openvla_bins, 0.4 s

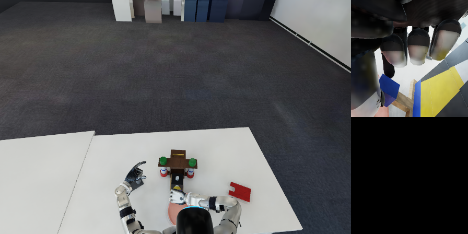R 3 457 1070, 0 23 97, 100 4 -1, 27, tips -12 -78 125, -13 -117 124, -1 -82 78, 13 -84 73, 29 -89 66. L -160 286 996, 89 -42 -17, -13 -59 79, 75, tips 12 41 135, 10 138 133, 20 80 82, 32 83 75, 44 86 63. Camera 1125, 3 -68 -73

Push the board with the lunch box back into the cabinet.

128 129 129 128 127 129 0 129 124 127 129 132 127 128 128 128 128 128 128 128 128 128 128 128 128 128 128 128 228 128 128 128 128 128 128 128 128 128 128 128 128 128 128 128
